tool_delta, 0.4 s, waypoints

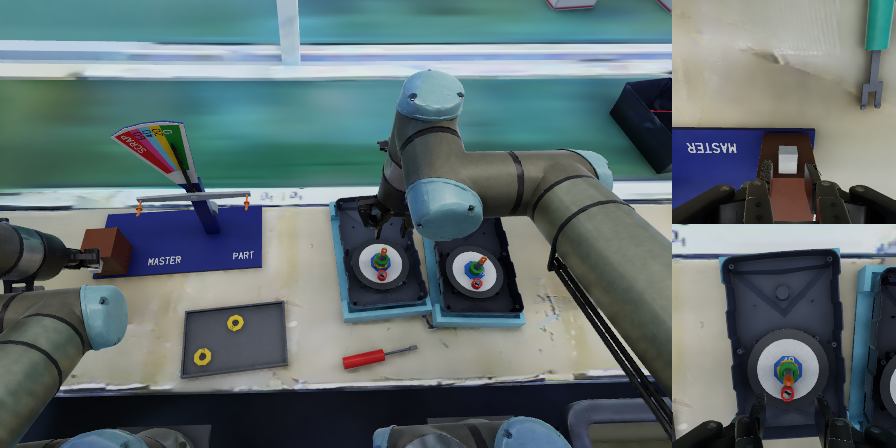R 123 623 375, 0 100 0, 100 0 2, 43. L -445 682 330, -4 93 37, -100 0 -10, 29. Camera 799, 3 85 53, 100 -4 0

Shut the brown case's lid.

R500500500500500500499 L499500452500500500531
